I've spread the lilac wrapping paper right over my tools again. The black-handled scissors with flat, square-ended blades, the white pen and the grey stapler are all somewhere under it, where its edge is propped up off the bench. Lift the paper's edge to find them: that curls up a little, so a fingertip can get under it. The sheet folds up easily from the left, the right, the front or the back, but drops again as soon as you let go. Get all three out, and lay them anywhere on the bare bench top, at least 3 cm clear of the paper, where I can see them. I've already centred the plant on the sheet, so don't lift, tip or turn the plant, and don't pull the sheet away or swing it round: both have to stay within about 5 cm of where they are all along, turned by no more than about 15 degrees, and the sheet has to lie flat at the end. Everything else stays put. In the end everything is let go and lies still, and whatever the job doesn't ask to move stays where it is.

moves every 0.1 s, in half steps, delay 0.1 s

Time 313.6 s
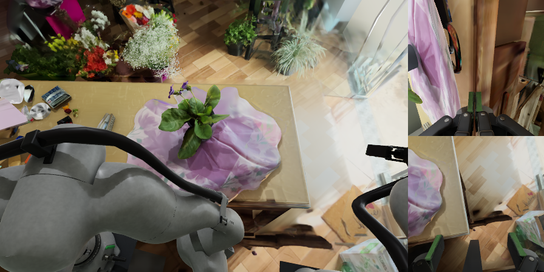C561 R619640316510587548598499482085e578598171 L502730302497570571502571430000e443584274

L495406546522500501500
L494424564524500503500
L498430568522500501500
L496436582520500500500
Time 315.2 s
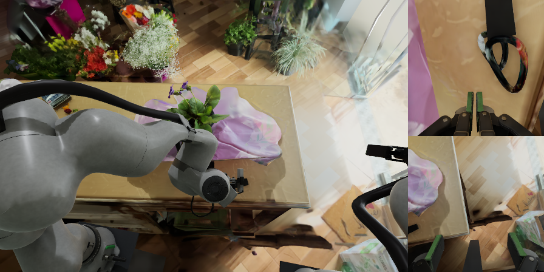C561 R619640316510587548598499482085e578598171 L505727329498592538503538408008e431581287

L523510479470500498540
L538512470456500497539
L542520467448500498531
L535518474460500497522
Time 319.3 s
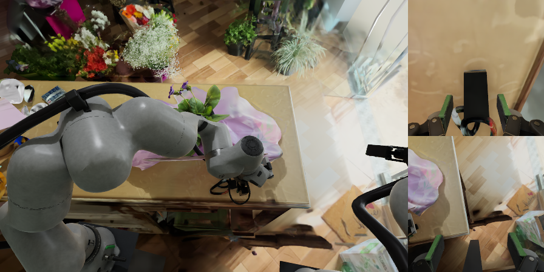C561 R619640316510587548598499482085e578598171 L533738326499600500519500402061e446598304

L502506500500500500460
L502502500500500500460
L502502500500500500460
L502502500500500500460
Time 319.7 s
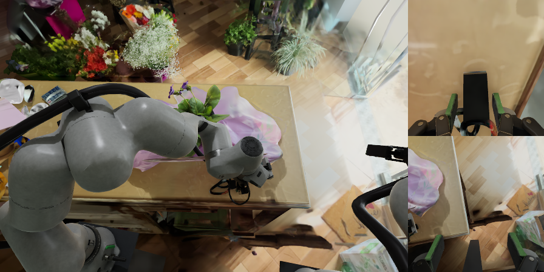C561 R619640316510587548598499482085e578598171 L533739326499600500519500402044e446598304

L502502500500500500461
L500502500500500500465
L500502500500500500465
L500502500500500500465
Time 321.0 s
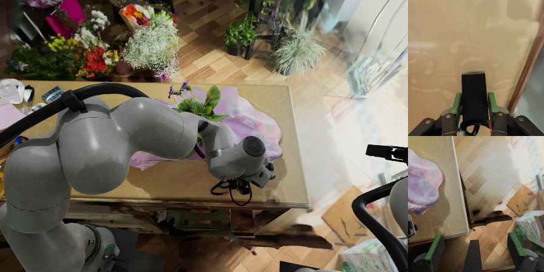C561 R619640316510587548598499482085e578598171 L534735325499600500519500402036e445597303

hold
L502494500
L500494500
L498496498
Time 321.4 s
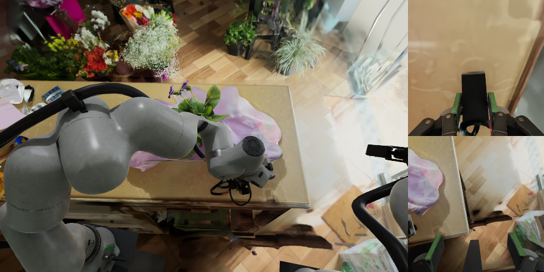C561 R619640316510587548598499482085e578598171 L534735325499600500519500402036e445597303

hold
hold
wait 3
L461496493500510500490
L421494489500520500490
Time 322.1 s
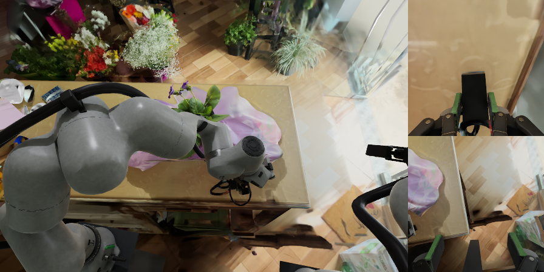C561 R619640316510587548598499482085e578598171 L533735324499600500518500402036e444595302

L395490488500522498490
L401492488500522498490
L397496486500514498490
L389498487500506498490
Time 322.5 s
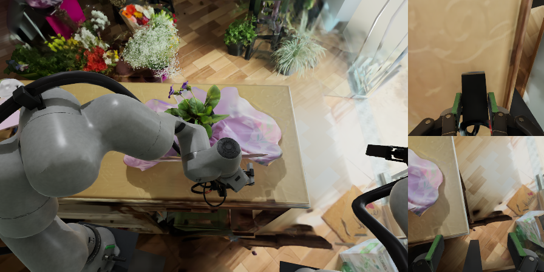C561 R619640316510587548598499482085e578598171 L513733322499600500503500400036e434587299

L380496490500504498490
L384496490500506498490
L389496489500506498490
L386496491500506498490
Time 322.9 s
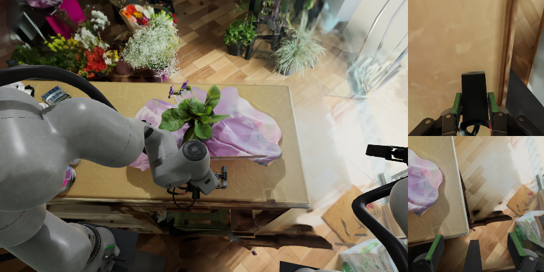C561 R619640316510587548598499482085e578598171 L489733320499600500499500400036e423579291

L386496491498506502490
L386496491497506506490
L391494487497506512490
L391492487496506516490
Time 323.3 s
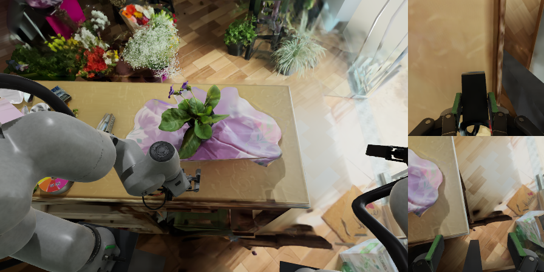C561 R619640316510587548598499482085e578598171 L464733318495600498494498400036e416574279

L392492491494506517490
L390494493494506515490
L389496501491502509490
L388494507489498505490
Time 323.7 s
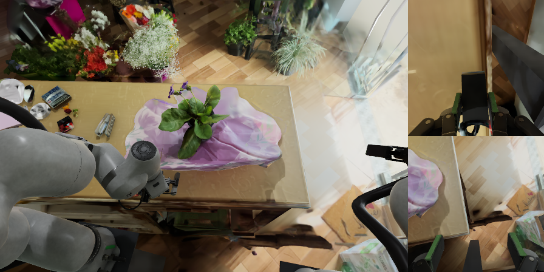C561 R619640316510587548598499482085e578598171 L441732315484598494491492401036e411572269

L391492521482492496490
L394494526479488491490
L399496538479484487490
L404498545483482490490
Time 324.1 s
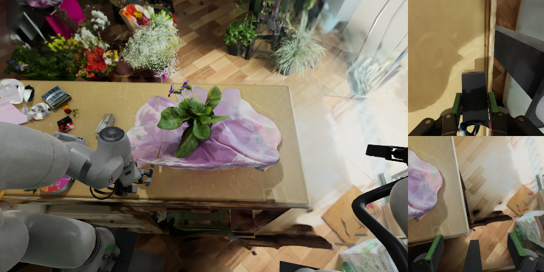C561 R619640316510587548598499482085e578598171 L418730319488597481498480402036e406571268

L425502556498456496490
L443504558510432503490
L457506559517424508490
L460506564517424508490
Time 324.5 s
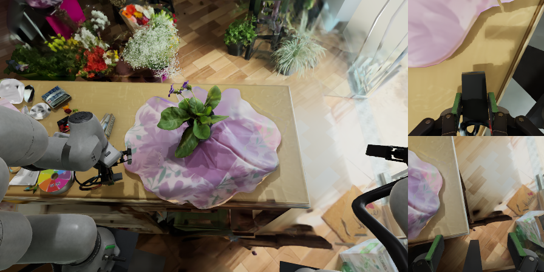C561 R619640316510587548598499482085e578598171 L403730329498598479535481408036e401572276

L457508571517424508490
L458508570515424506490
L458508570517424506490
L458508570517424506490
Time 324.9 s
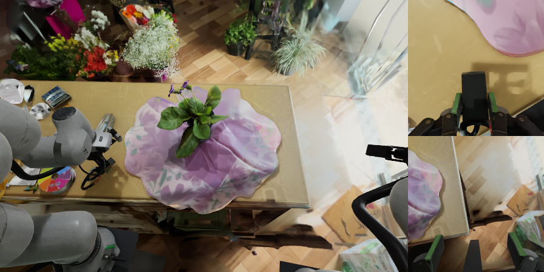C561 R619640316510587548598499482085e578598171 L394731343501600491580493441036e399573283

L470520553513440506490
L477530540509458505490
L489528521504480502490
L497520510
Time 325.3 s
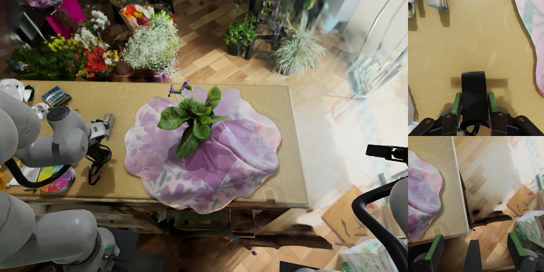C561 R619640316510587548598499482085e578598171 L388735352500600499597500476036e396575291

L500508504500500500524
L500504504502500500524
L500502504502500500524
L500502502500500500517
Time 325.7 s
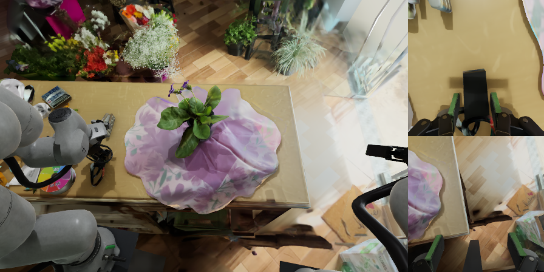C561 R619640316510587548598499482085e578598171 L388737353500600500597500477047e395577294

L500502502500500500508
hold
hold
hold
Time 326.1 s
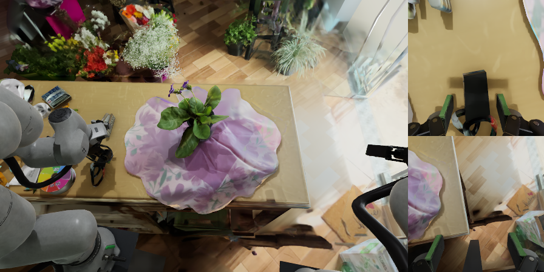C561 R619640316510587548598499482085e578598171 L387737353500600500597500477060e395577294

hold
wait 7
R488544531494494513460 L500464500
R476586564489490525460 L500428500
R471612589484486532460 L503400492498500500526
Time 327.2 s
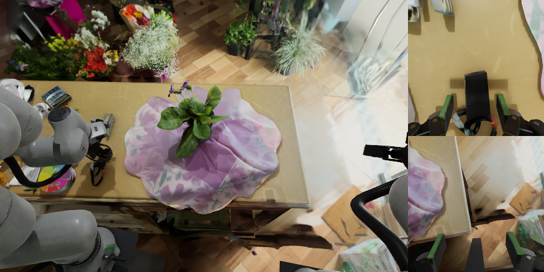C561 R617645319504589545599504484076e581595175 L387734354500600500597500477060e396576290

R474602588487488529460 L504404484498500500526
R473592577488488531460 L503412478500500500524
R473596577488488531460 L501408474500500500515
R472600581486486531460 L502402466498500500506
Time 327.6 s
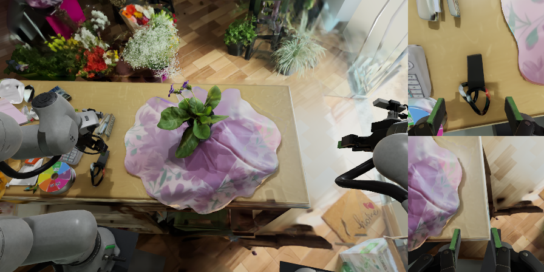C561 R611668335480592535597524491037e595578202 L388714352500600500597500477083e400572266

R474598584486486531468 L502404466
R474598584486488531477 L500446480
R474598582488488531487 L499484492
R474598586488486531500 L498510500
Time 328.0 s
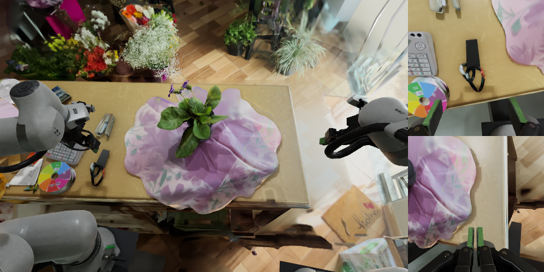C561 R605689351458588522590544495001e599573238 L388699347500600500597500477086e403574245

R474598584488486531500 L498504500
R474598584486488533500 L498496498
R474596584486488533500 L498498496
R476594570489490527500
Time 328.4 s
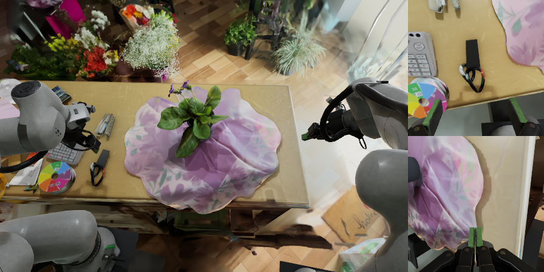C561 R599710366439578509579562497000e589586277 L388699347500600500597500477086e403573246

R475592559491492521500
R470580531497496510500
R474576515
R484548502
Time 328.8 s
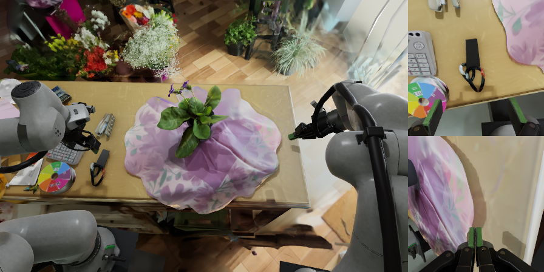C561 R594730375429571501571571497000e591605297 L388700347500600499597500477086e403574246

R492524503
R500502504
hold
hold
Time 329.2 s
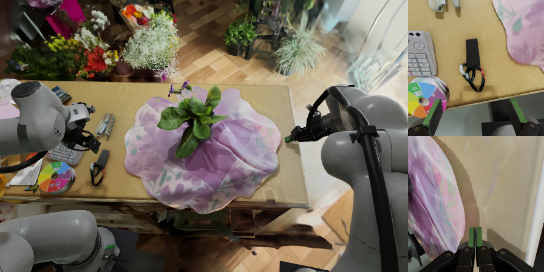C561 R592735376430571502571570497000e590607299 L388700347500600499597500477086e403574246

hold
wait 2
R492510503
R481520506502500502500
R469520504
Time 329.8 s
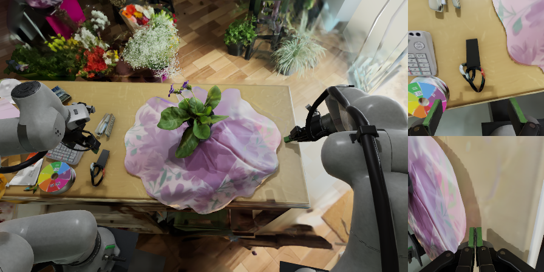C561 R591735376429571502571571498000e590608299 L388700347500600499597500477086e403574246

R465510504
R471482503
R472462501500500504500
R468428498500500514500
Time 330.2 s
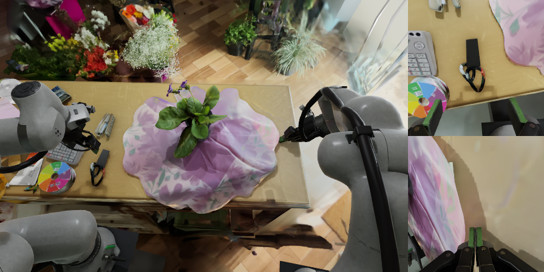C561 R584736377429570502570572498000e589607299 L388700347500600499597500477086e403574246

R462406496499500522500
R448400498499500524500
R436410498499500522500
R418430498500500518500
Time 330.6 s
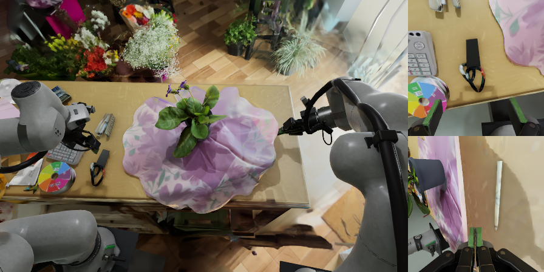C561 R575717377419559503559581499000e590600293 L388700347500600499597500477086e403574246

R413440500500500516500
R405452499499500506500
R399464500
R423526501499502488500
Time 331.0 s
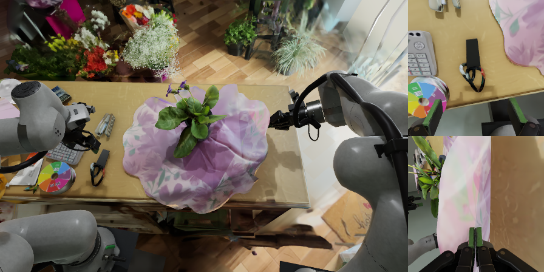C561 R557705377414551502551586499000e587595289 L388700347500600499597500477086e403574246

R454582501500502482500
R488618501498502464500
R496608502498500449500
R527550507498500435500
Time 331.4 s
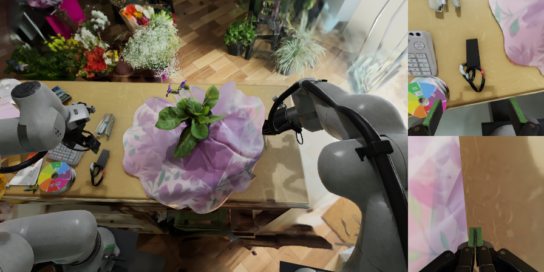C561 R549722377426567502567574498000e580596289 L388700347500600499597500477086e403574246

R562514503498500433500
R584506508498500431530
R572522508496500431530
R555544515496500431527
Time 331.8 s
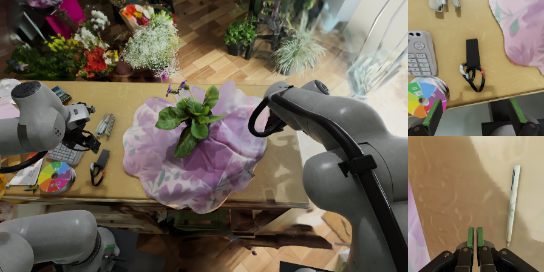C561 R561727379465594502594535498007e570595285 L388700347500600499597500477086e403574246

R554544518498502433517
R539522513498502462508
R513504506499500488500
R504492500
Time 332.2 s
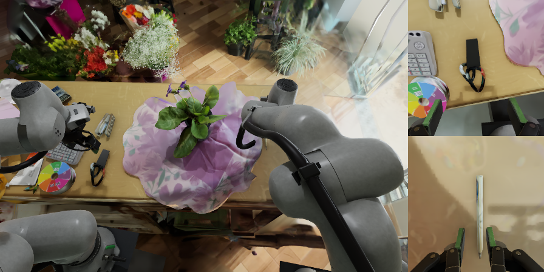C561 R568735382501600501600499497030e557601286 L388700347500600499597500477086e403574246

R506494499
hold
hold
hold
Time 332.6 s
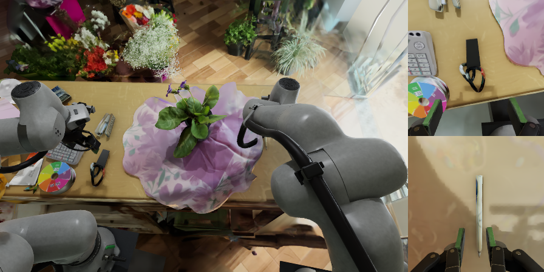C561 R569734382499600500600501498030e558601286 L388700347500600499597500477086e403574246

hold
hold
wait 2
R505512509500504500500
R508524517498506500500
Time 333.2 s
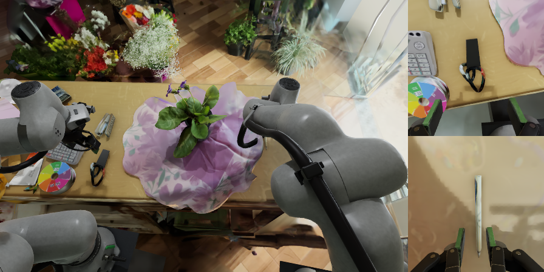C561 R569734382500600500600500497030e558601286 L388700347500600499597500477086e403574246

R508524517
R501518510
R496508502
R496510500
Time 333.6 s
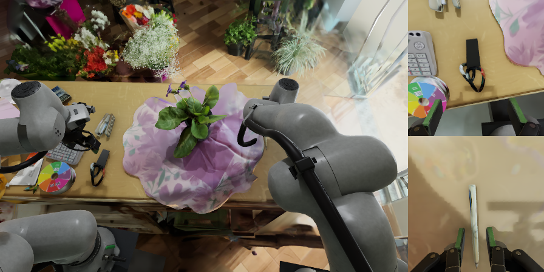C561 R571738384500600499600500495030e558604289 L388700347500600499597500477086e403574246

R500510500
R500506502502500500470
R500502502500500500470
R498502500500500500474
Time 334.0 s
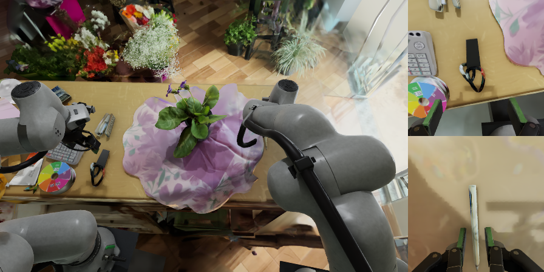C561 R571739384500600500600500495021e558605289 L388700347500600499597500477086e403574246

R498502500500500500483
R498502502500500500492
R500502502500500500492
R500502500500500500492
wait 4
R506484499
R512468499
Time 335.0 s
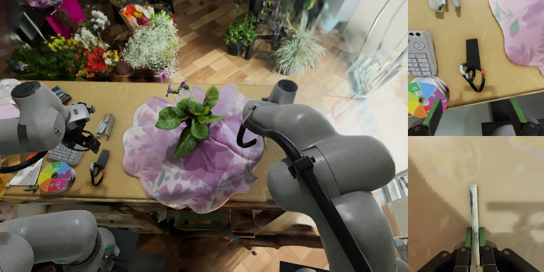C561 R570739384500600500600500495007e558605289 L388700347500600499597500477086e403574246

R510470499
R502482498
hold
hold
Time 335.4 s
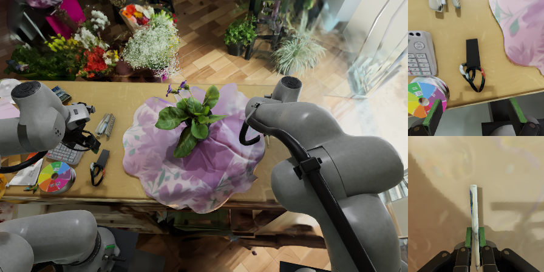C561 R572736384500600500600500495007e559603288 L388700347500600499597500477086e403574246

R500494502
R500494500
R502496498
hold
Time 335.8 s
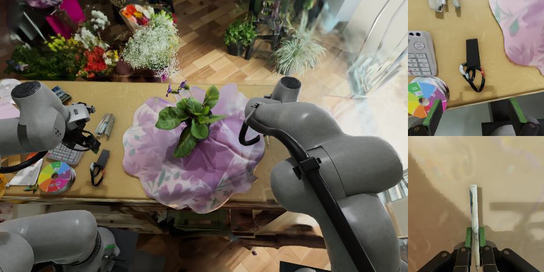C561 R572735384500600500600500495007e559603288 L388700347500600499597500477086e403574246

hold
hold
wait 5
R528500499
R559498499
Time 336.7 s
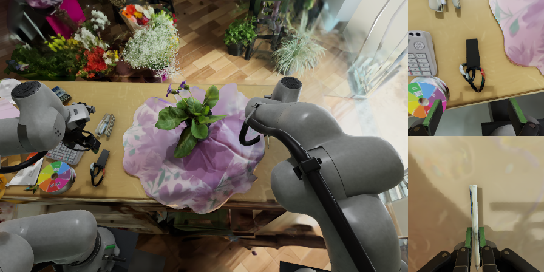C561 R573735384500600500600500495007e559602288 L388700347500600499597500477086e403574246

R563498499
R556498501
R553500498
R553502498
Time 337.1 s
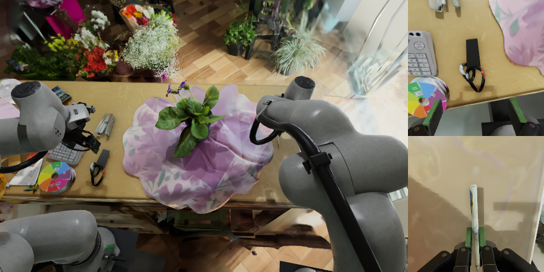C561 R585735384500600500600499495007e564602289 L388700347500600499597500477086e403574246

R551500512
R536500522
R535502526
R530504520
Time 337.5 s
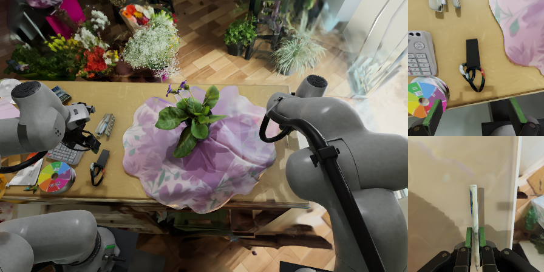C561 R595735386501600500600499495007e568602291 L388700347500600499597500477086e403574246

R514506520
R506510519
R506514521
R506512517
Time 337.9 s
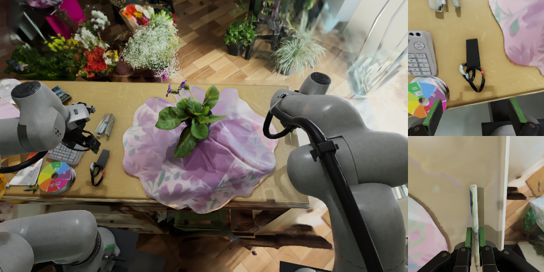C561 R598736389501600500600499495007e569605294 L388700347500600499597500477086e403574246

R504508515
R503508512
R501512508
R500516504
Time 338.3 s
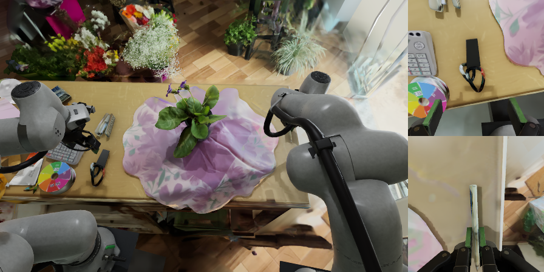C561 R599737391501600500600499495007e570607296 L388700347500600499597500477086e403574246

R498512502500500502524
R500506504500500502524
R500502504500500502523
R500502504500500500513
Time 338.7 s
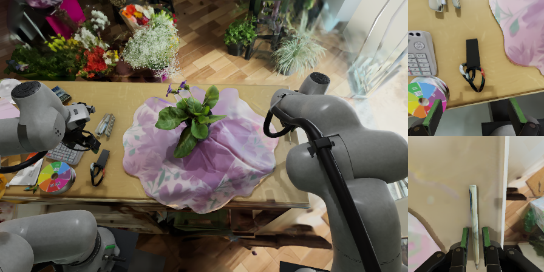C561 R599738391500600499600500495022e570608297 L388700347500600499597500477086e403574246

R500504502
R500504502
hold
hold
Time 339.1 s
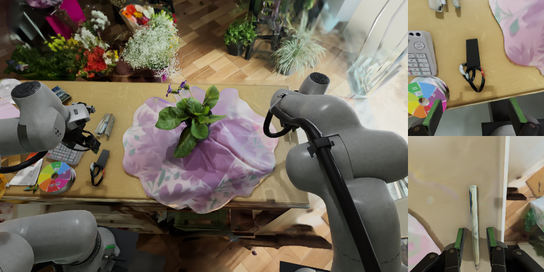C561 R599739392500600499600500495031e570608297 L388700347500600499597500477086e403574246

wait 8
R500460500
R500420500
R504390480500500502540
R509396461498500500540
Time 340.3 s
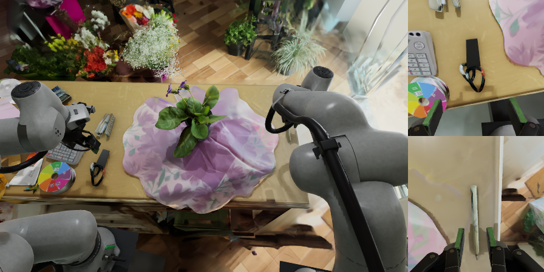C561 R599729393500600500600500495033e571604293 L388700347500600499597500477086e403574246

R517414440498500498540
R516416431498500498540
R519414424500500500532
R521414422500500500523
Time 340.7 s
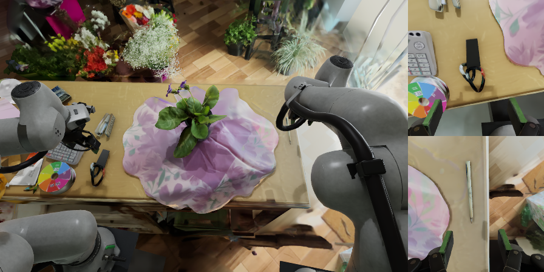C561 R602710382500600500600500495067e575590280 L388700347500600499597500477086e403574246

R512450451498500500513
R502486480
R500510502
R498506502
